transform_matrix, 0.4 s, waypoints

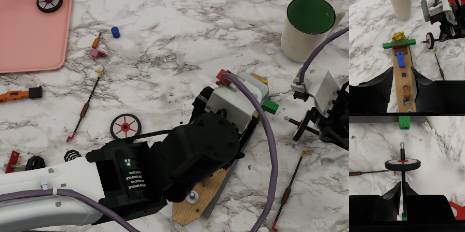R 253 -247 70, 29 39 -88, 88 -48 8, 8. L 229 -58 175, 75 -52 -41, -58 -81 -3, 35. Camera 1 -1 697, 41 6 -91, 4 -100 -5
right matrix: 0.387 0.877 0.286 0.253 0.790 -0.475 0.386 -0.247 0.475 0.076 -0.877 0.070; gripper: 0.008
left matrix: 0.317 -0.583 0.748 0.229 -0.263 -0.812 -0.521 -0.058 0.911 -0.032 -0.411 0.175; gripper: 0.035

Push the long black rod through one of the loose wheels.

right matrix: 0.382 0.875 0.298 0.258 0.788 -0.477 0.389 -0.246 0.483 0.086 -0.872 0.074; gripper: 0.000
left matrix: 0.421 -0.489 0.764 0.248 -0.243 -0.872 -0.424 -0.060 0.874 -0.007 -0.486 0.123; gripper: 0.034
